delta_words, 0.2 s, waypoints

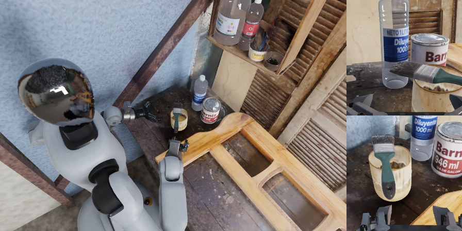R 22 1101 625, 17 58 79, 98 2 -22, 56. L -71 1129 828, 89 29 34, 36 0 -93, 102. Camera 1258, -1 82 57, 100 1 0

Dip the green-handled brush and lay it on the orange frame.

R left 8 up 3 away 15 tipnear 2 ccw 3 tipright 1 close 4
